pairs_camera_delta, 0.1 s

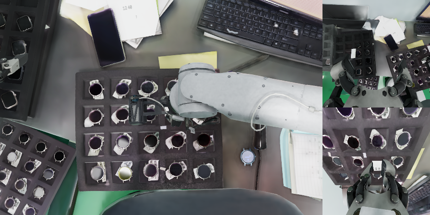R 23 10 932, -21 18 96, -3 -98 18, 23. L -336 -123 711, 19 -64 74, 97 25 -3, 121. Camera 991, 0 -18 -98

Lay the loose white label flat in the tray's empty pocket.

R: position x=+4 y=+6 z=+18 rotation rx=-0.4 ry=-2.4 rz=+0.9 grip=-6
